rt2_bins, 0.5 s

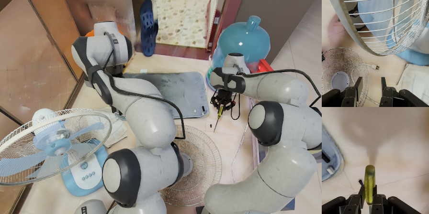R 514 -398 99, -34 5 -94, -52 -84 14, 16. L 462 149 352, -49 8 -87, 57 79 -25, 35. Camera 19 33 1080, 51 -8 -86, -16 -99 0

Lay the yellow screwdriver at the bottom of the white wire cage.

0 93 161 154 93 126 105 255 128 128 128 128 128 128 155
